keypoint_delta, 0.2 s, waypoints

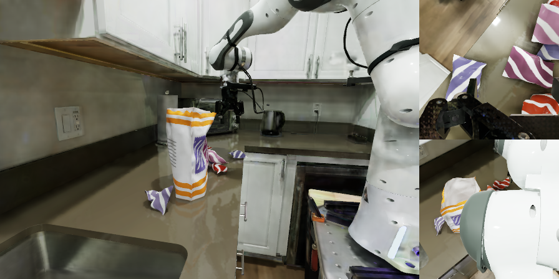R 99 125 945, 5 99 -13, -86 -2 -50, 85. Camera 309, 0 21 98, 100 -2 0

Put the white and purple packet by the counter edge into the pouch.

R505522529502501481495497494
